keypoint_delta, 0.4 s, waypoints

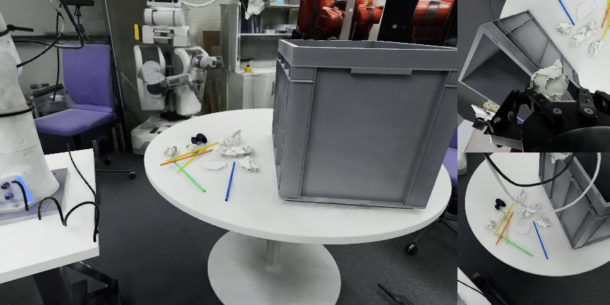R 80 -65 852, 44 90 8, -62 23 75, 64. Camera 458, 0 41 91, 100 0 0

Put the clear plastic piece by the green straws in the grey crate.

R614523488490499543534485477
